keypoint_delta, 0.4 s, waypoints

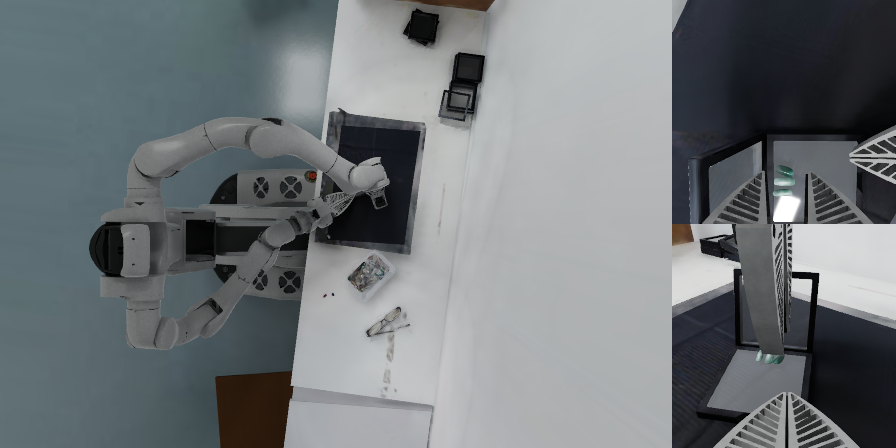R 58 1979 43, 76 50 42, 48 0 -88, 0. L 117 1953 87, 1 100 -1, -94 1 -35, 29. Camera 2003, 0 100 -3, 100 0 0

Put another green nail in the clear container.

R500500500498500504502500496 L500527506494499501503500503
